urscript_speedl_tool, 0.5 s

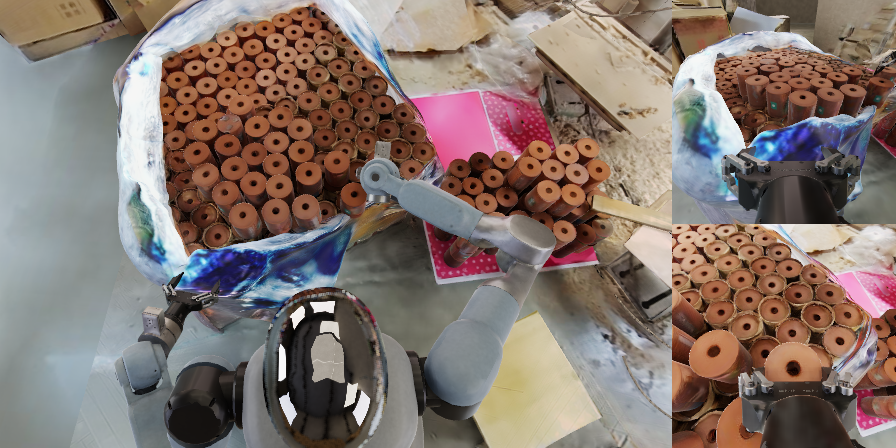R 127 1133 600, 6 87 48, 99 0 -13, 79. L -363 1083 265, 17 58 80, 98 -2 -19, 104. Camera 1653, 0 93 36, 100 0 0

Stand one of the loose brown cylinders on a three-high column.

speedl(in_tool([0.045, 0.105, -0.082, -0.01, 0.01, 0.03]), a=5) # right
rq_move(162) # right
speedl(in_tool([0.000, 0.000, 0.000, 0.00, 0.00, 0.00]), a=5) # left
rq_move(0) # left
